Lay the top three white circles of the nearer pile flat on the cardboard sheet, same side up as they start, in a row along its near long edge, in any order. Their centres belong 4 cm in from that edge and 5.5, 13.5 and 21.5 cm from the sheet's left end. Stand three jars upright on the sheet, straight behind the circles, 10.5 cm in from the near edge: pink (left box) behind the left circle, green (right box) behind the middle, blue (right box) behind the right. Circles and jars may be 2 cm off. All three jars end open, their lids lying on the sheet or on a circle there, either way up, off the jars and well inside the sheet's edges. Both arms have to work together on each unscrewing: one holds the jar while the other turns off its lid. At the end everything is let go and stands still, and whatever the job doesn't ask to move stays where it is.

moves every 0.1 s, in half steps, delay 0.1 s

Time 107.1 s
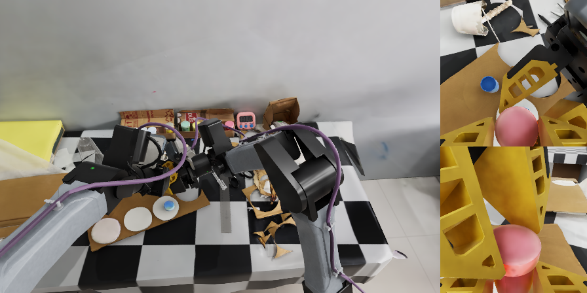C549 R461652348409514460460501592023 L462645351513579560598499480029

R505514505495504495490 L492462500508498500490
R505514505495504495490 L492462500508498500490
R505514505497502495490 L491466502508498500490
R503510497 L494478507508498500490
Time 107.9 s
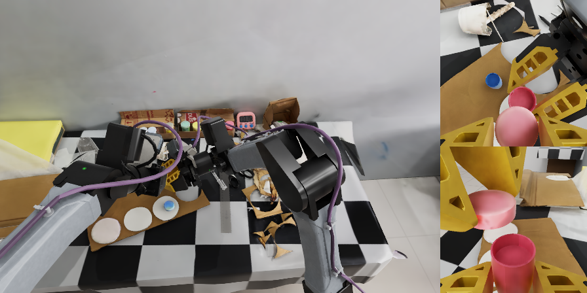C549 R463653351408516463463502593023 L460642349513578561598499481029

R498504491 L503490515506500499490
R497502493 L501492513506500499490
R497502493 L500498510
R497502493 L501502506
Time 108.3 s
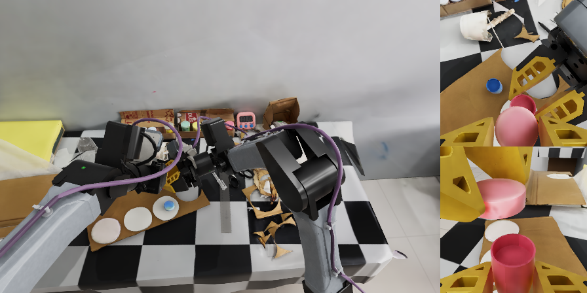C549 R463653350409517463463503593023 L461640351513577563598499480029

R499500496 L500504502
L500506500
L500508498
L500508498
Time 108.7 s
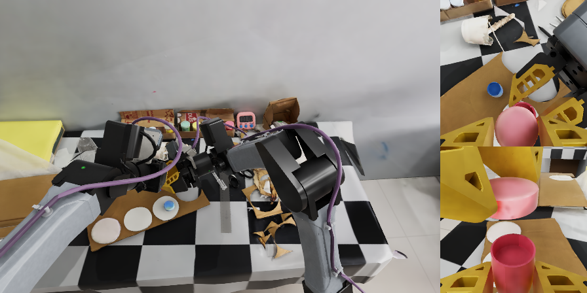C549 R462653350409516462462503592023 L461639351513576564598499480029

L500508498
L500506498
L500506498
L500504498
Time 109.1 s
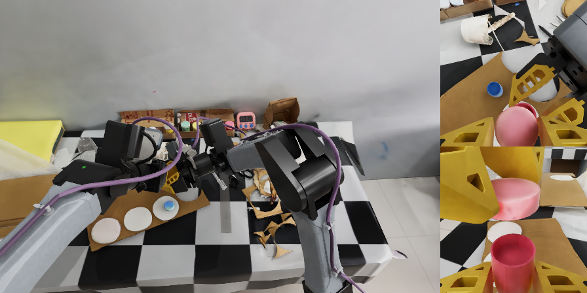C549 R462653350409516461461503592023 L461640351513576564598500480029

L500504498
L478504518498504500490
L455504537498508500490
L447502546500510500490
L466496544505528497490
L488494536509548496490
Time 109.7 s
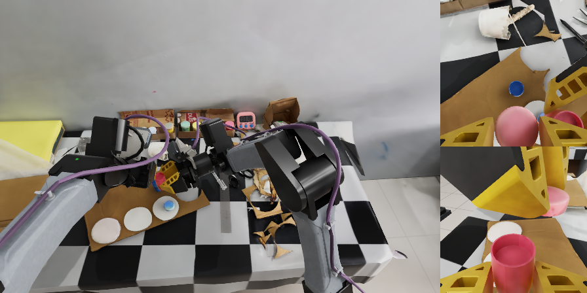C549 R462653350409516461461503592023 L452644356510579561598500482029

R509502504504514493490 L495502532508558493490
R519502508505526487490 L500506527508564493490
R527504510507536479490 L507508524508568493490
R530492511511542476490 L510506521510570494490
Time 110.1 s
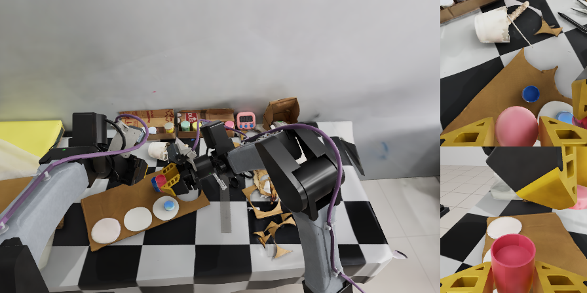C549 R463656349408519465465506594023 L447648360523579556593499463029

R525478516518544475490 L508506518510570494490
R525480516516544475490 L508510510506570493490
R522490513509536479490 L507516504502568492490
R518500510503526484490 L509520498498568491490
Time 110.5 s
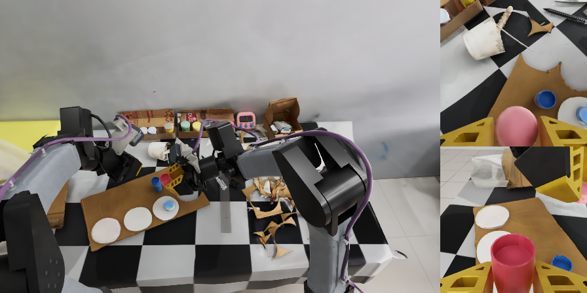C549 R467653350407531482481502598023 L444651367538577551578502438029

R511504504500516490490 L508524491496566489490
R510502500499512494490 L507528487494566489490
R509498498499510496490 L513548478493554486490
R507496497501508496490 L518564471491540486490
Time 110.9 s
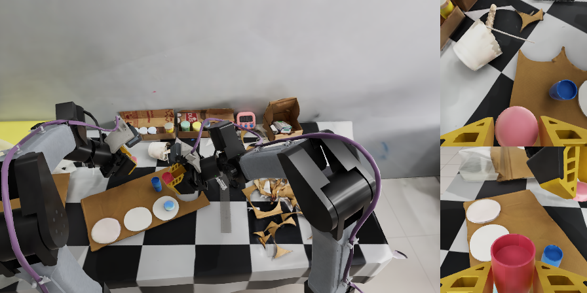C549 R468654351407535487487503599023 L441656372549578539557505418029

R504492499502506498490 L524570466491528486490
R502488500 L521552468491520486490
R500492500 L521550470491512484490
L517546477493508484490
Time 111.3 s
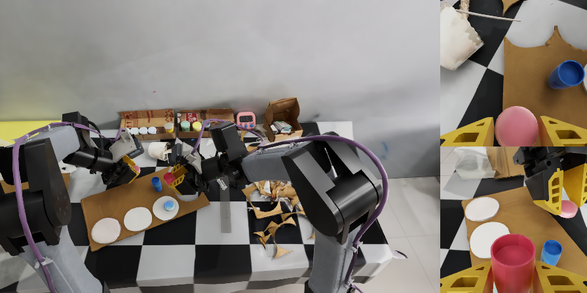C549 R469654351407536490490503599023 L441665370554578531546504411029

L517544477491504484490
L517540479491502484490
L517526479491502486490
L517522477491502486490
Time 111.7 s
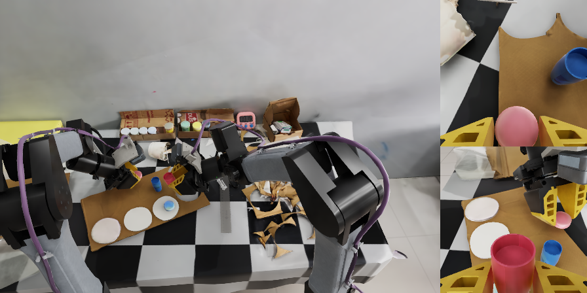C549 R469654351407536490491503600023 L441671370555578530544504410029

L517522477491500486490
L518528475489500483490
L518528473489500483490
L518526473487500483490
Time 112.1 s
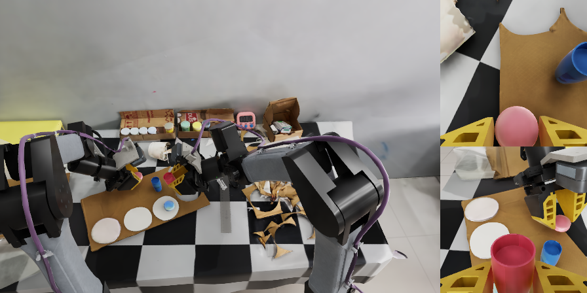C549 R469654351407536490491503600023 L441673371554578531544505410029

L518524473489500483490
L518520475489500483490
L518518473487500483490
L518512473487500485490
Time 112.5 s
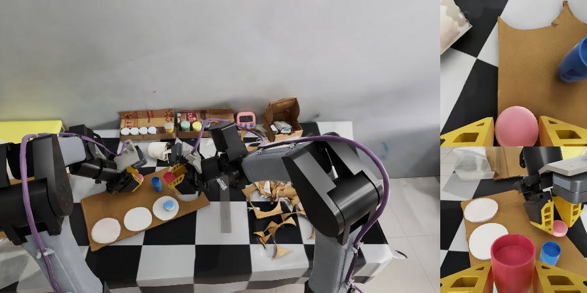C549 R469653351407536490491502600023 L441676371554578531544505410029

L518510473487502485490
L518508473487500485490
L518508473487500483490
L518508475489500485490
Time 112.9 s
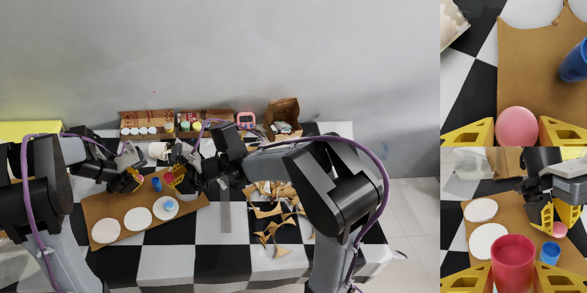C549 R469653351407536491491502600023 L441676371555577531544505410029

L513506476490500490490
L510504480491500492490
L507500487493500494490
L504500493
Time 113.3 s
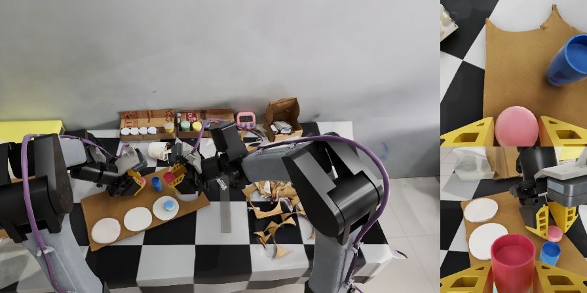C549 R469653351407536491491502600023 L443677368559575529544500410029

L501500496
hold
hold
hold
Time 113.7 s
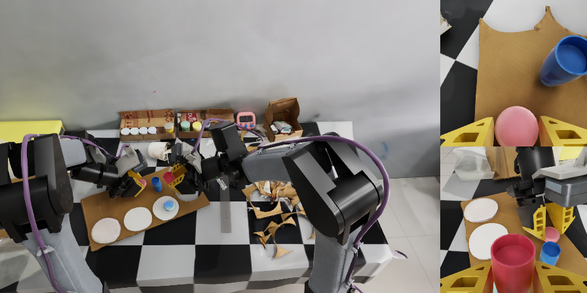C549 R469653351407536491491502600023 L444677367560575527544497410029

L497500503
L497500503
hold
L499498504
L499498504
L499498504
L499498504502500502514
L499498504502500502514
L499498504502500502510
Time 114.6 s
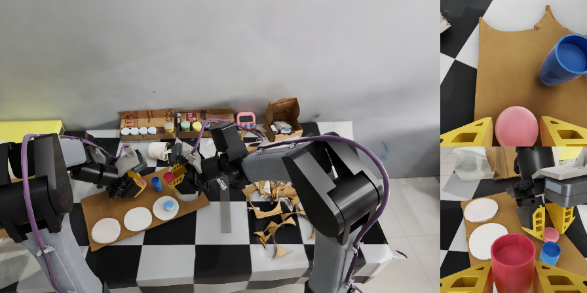C549 R469653351407536490491502600023 L443677367560575527544497410036

L499498504
L499498504
L499498504
L497486503
L497474503
L497450503
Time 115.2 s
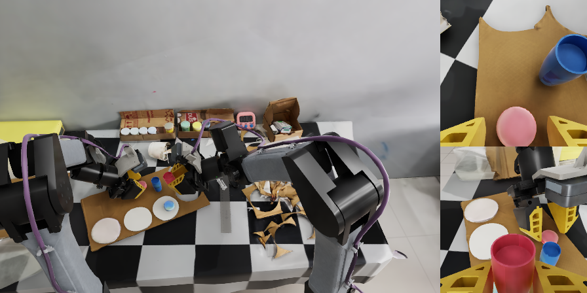C549 R469653351407536490491502600023 L443677367560575527544497410041

L498430500
L498408498
L501390496
L502410492
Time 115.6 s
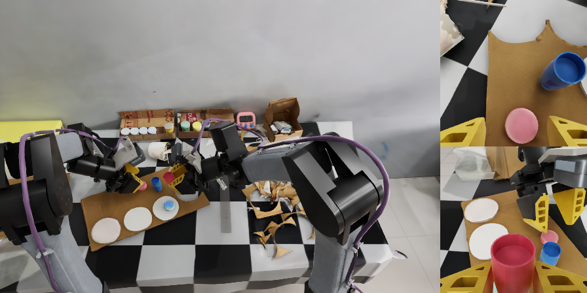C549 R469653351407536490491502600023 L443670369560575527544497410041

L512418503500496502500
L524426513496492501500
L529420529498490502500
R480504496 L537432547500486502500
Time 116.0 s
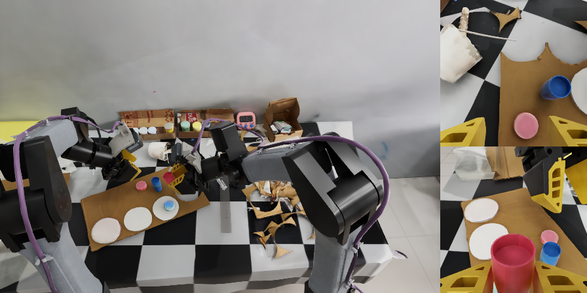C549 R469653351407536490491502600023 L444659372560575529545498411041

R462506494 L541452558498480502500
R444510494 L541470568498476502500
R428508501 L540482582500472502500
R417500513506508501490 L535494595502470502500
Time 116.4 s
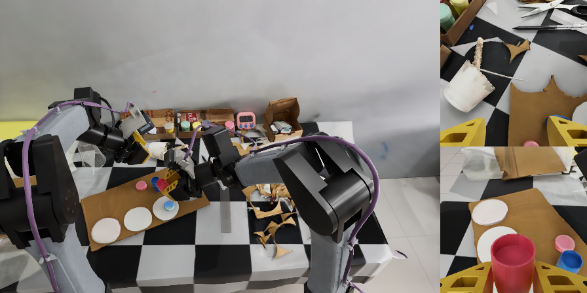C549 R463657346408536485486506599023 L452651380558575531550497414041

R408490521509510504490 L531500601501470504500
R431480528509512504490 L518498578503476505500
R430482530509514504490 L518494579505476503500
R424484529509514504490 L521490584507474504500
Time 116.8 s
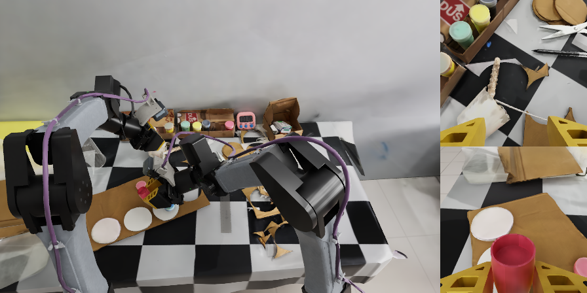C549 R452660344409537483485507599023 L458652390555576534559494419041

R408490527509512504490 L529490602509472504500
R430488522507510504490 L524494581509478504500
R430486522507512504490 L524498581507478504500
R425486525507514506490 L523500585507478504500
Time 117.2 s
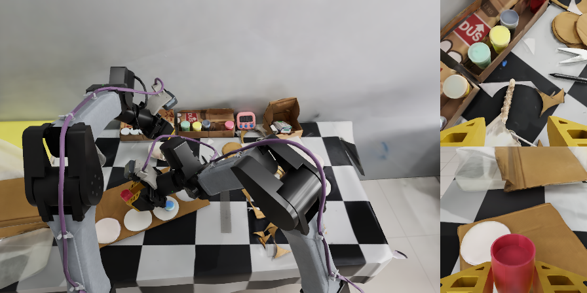C549 R441662342409538483485507599023 L463652400551577539566494425041

R407486525509514506490 L527502602509476504500
R402500518509512506490 L533516593509480504500
R409508515507510506490 L527526582507484504500
R420512522507512506490 L517526571509486504500
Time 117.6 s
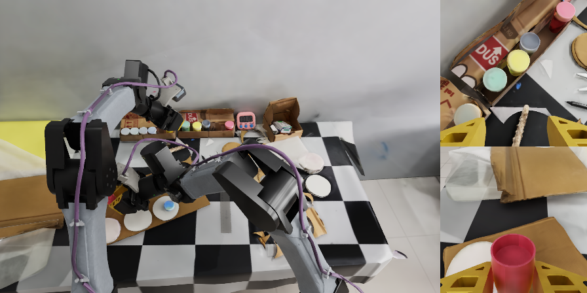C549 R429664341409538484485506599023 L468654411548577542571494430041

R443502529507514506490 L506516559509488504500
R458502532509514506490 L505512552511490504500
R469500532509512508490 L507510551514492503500
R469504532510512508490 L512512550514494503500
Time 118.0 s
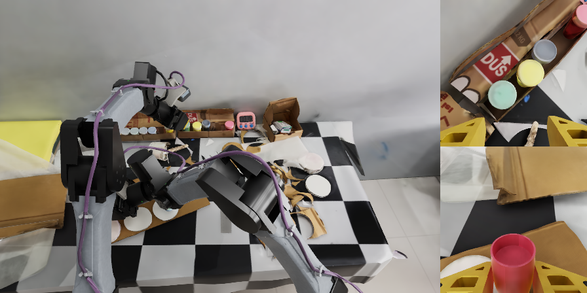C549 R422670340409539484486507599023 L470659416546578543574493433041

R472504527509510508490 L511514545512496503500
R474500525509510508490 L508506541513496505500
R474490525509510508490 L503498533513496505500
R476490526510510508490 L502492529514496503500
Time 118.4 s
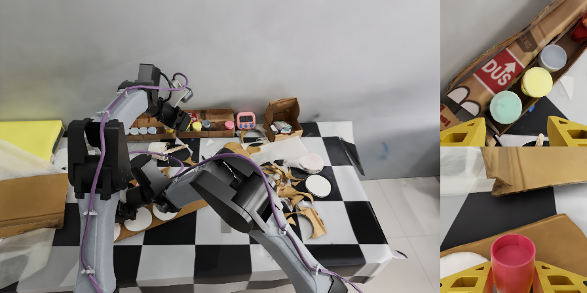C549 R421675341409539485487507599023 L471662419545578543574493434041

R478490526509510508490 L502490529514496503500
R480496524509510506490 L502490529514498503500
R480502524507510506490 L502490529514498503500
R483502523505510503490 L503490525512498503500
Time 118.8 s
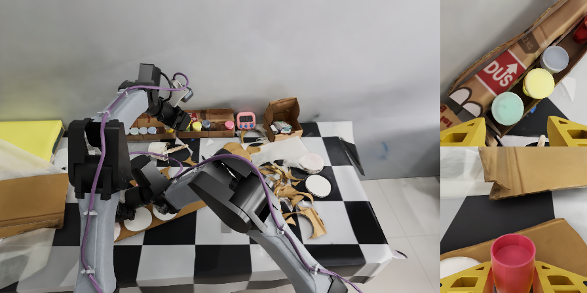C549 R419675341408537486486505599023 L471662420545578544575494434041

R485502521506508501490 L500496518510498502500
R488502520504508501490 L500498510
R488502520504508501490 L499502506
R488502520504510501490 L498504500
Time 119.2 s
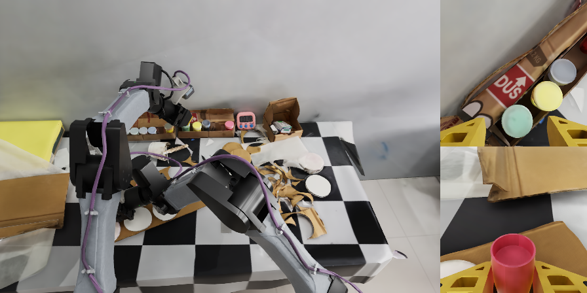C549 R419675342408536486486504599023 L471660423544576548575499434041

R488502520504510499490 L499506496
R490502516504508499490 L499506496
R495502513502506498490 L499508496
R500502510 L499508496
